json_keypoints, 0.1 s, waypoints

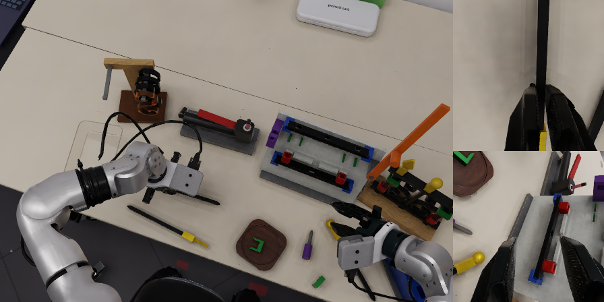R 298 -169 151, 29 77 -57, 64 28 71, 38. L 275 153 36, 3 -23 -97, -100 -2 -2, 8. Camera 75 -34 922, 34 12 -93, 32 -95 0
{"right": {"points": [262.4, -261.4, 219.7, 278.9, -177.7, 130.5, 316.2, -161.2, 171.7]}, "left": {"points": [272.2, 180.7, 153.0, 261.7, 152.5, 36.1, 289.3, 153.1, 36.7]}}

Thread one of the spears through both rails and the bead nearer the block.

{"right": {"points": [260.9, -252.4, 222.0, 281.0, -169.5, 132.6, 316.8, -152.1, 176.3]}, "left": {"points": [277.2, 175.9, 185.8, 266.8, 129.1, 75.3, 286.7, 130.0, 74.9]}}
